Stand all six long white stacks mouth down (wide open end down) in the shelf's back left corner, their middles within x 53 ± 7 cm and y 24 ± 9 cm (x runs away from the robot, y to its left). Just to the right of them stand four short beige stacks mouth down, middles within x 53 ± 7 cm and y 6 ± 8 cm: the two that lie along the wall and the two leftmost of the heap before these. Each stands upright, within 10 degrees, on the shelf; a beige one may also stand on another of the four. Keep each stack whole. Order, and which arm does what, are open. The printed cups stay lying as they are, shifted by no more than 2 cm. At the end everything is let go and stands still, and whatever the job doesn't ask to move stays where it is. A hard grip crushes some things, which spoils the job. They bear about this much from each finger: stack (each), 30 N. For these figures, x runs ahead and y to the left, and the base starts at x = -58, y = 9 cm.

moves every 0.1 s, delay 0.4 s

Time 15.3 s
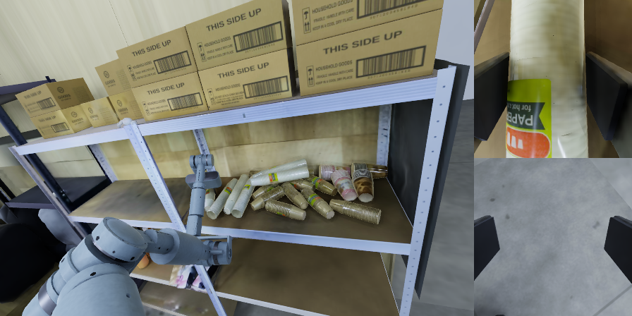C525 R655731226546582534562497421088e553659141 L426652478492587549600509501051e434634367 E554532

L499500500500500500493
L500500500500500500493
L500500500500500500493
L500500500500500500493
L499500500500500500495
L499492501500503503495
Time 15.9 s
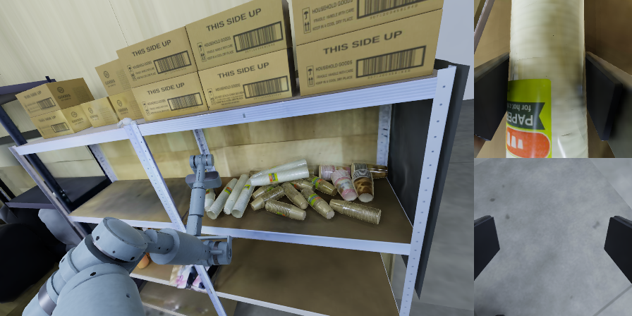C525 R655731226546582534562497421088e553659141 L426652478492587549600509501047e434634367 E554532

L500484502500506506507
L500483506500514513500
L499484509499520519500
L498484510499523522500
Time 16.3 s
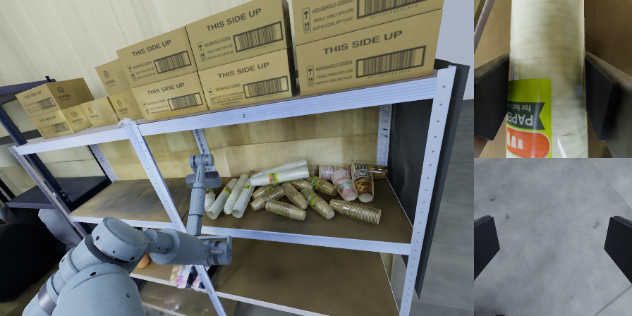C525 R655731226546582534562497421088e553659141 L426652477491587549599510500046e432633367 E554532

L498483510499524523500
L498484510498524523500
L498484511498524523500
L498483511499524524500
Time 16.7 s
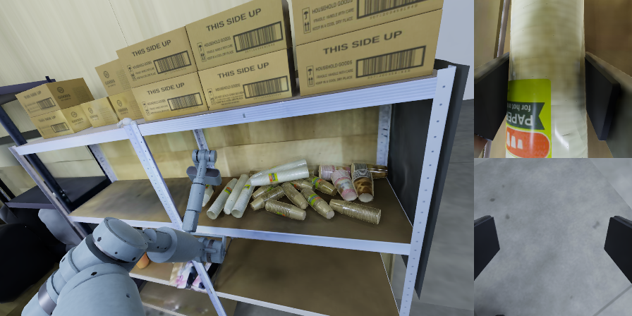C525 R655731226546582534562497421088e553659141 L426645481484584551590534474046e426630371 E554532

L499483511499524524500
L499483512498524524500
L499483513498523524500
L500482515499523524500
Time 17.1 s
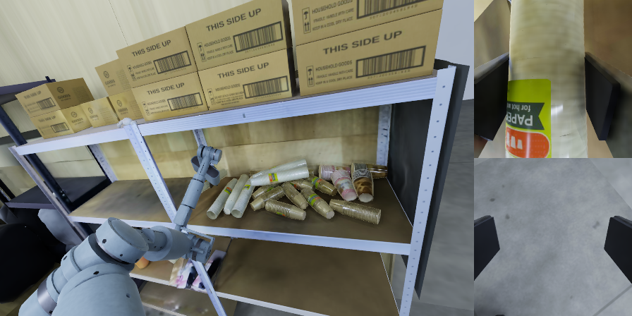C525 R655731226546582534562497421088e553659141 L425638485475579556558558444046e415625375 E554532

L501483515499523524500e472475509
L500483516498523524500e472473509
L500483516498523525500
L501483517499523525500
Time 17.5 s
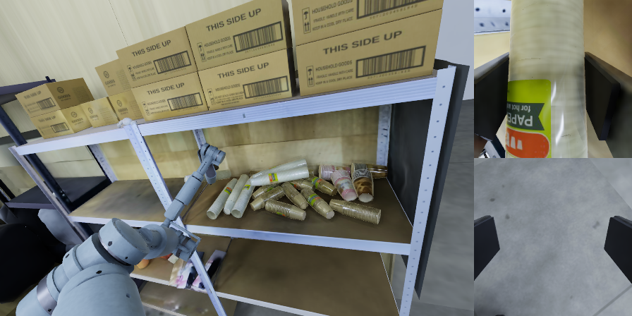C525 R655731226546582534562497421088e553659141 L426631490471572563512569428046e405617378 E554532

L502485517499523525500
L501487518499522525500
L501488518498522526500
L501490518498521526500
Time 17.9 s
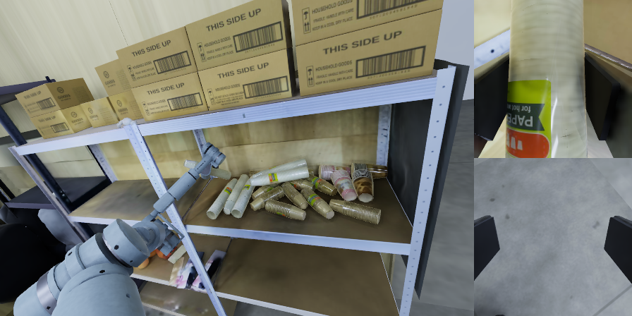C525 R655731226546582534562497421088e553659141 L426624498470563572462562431046e394607382 E554532

L500492519498521525500
L500497519498521524500
L499500519498519523500
L497503516498515518500
